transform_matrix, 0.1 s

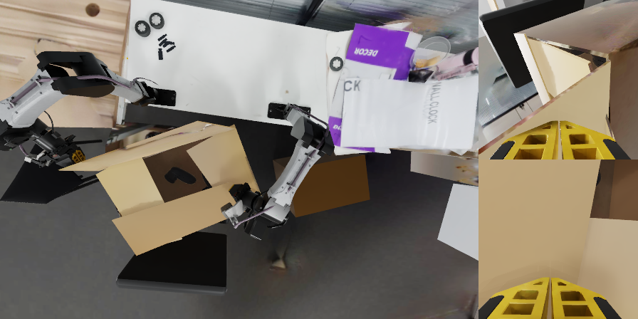R -343 -75 187, 2 63 -78, 73 52 44, 0. L -285 451 240, -73 -50 -46, 51 4 -86, 0. Camera -115 -35 942, -13 -7 -99, 11 -99 6
right matrix: -0.678 0.735 0.016 -0.343 0.577 0.519 0.631 -0.075 0.455 0.437 -0.776 0.187; gripper: 0.000
left matrix: -0.449 0.514 -0.731 -0.285 0.863 0.036 -0.504 0.451 -0.233 -0.857 -0.459 0.240; gripper: 0.000

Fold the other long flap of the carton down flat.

right matrix: -0.687 0.726 0.030 -0.341 0.588 0.531 0.610 -0.073 0.427 0.436 -0.792 0.179
left matrix: -0.418 0.587 -0.693 -0.324 0.874 0.051 -0.484 0.434 -0.248 -0.808 -0.534 0.257
